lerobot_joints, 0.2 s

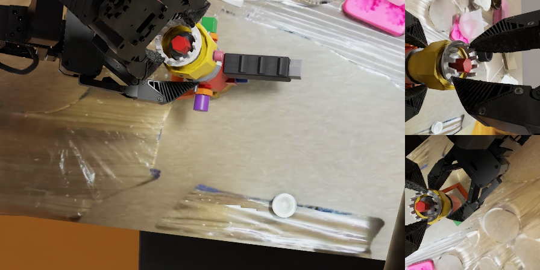R joints -98 -14 116 -99 -148 46 -50, 308 4 198, -1 -1 -100, 74 -67 0, 45. L joints -64 46 -119 -88 43 -21 -22, 306 2 108, -7 -86 -51, -100 8 -1, 57. Camera 146 -210 901, 8 25 -96, 2 -97 -25
{"right_j1.pos": -97.8, "right_j2.pos": -13.7, "right_j3.pos": 116.3, "right_j4.pos": -99.0, "right_j5.pos": -148.3, "right_j6.pos": 46.0, "right_j7.pos": -50.4, "right_grip.pos": 47, "left_j1.pos": -64.0, "left_j2.pos": 45.7, "left_j3.pos": -118.6, "left_j4.pos": -88.1, "left_j5.pos": 42.5, "left_j6.pos": -20.5, "left_j7.pos": -22.1, "left_grip.pos": 60}

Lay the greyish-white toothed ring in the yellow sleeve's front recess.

{"right_j1.pos": -97.6, "right_j2.pos": -14.5, "right_j3.pos": 116.2, "right_j4.pos": -99.6, "right_j5.pos": -147.9, "right_j6.pos": 46.1, "right_j7.pos": -50.0, "right_grip.pos": 0, "left_j1.pos": -64.1, "left_j2.pos": 45.7, "left_j3.pos": -118.7, "left_j4.pos": -87.9, "left_j5.pos": 42.4, "left_j6.pos": -20.3, "left_j7.pos": -22.0, "left_grip.pos": 17}
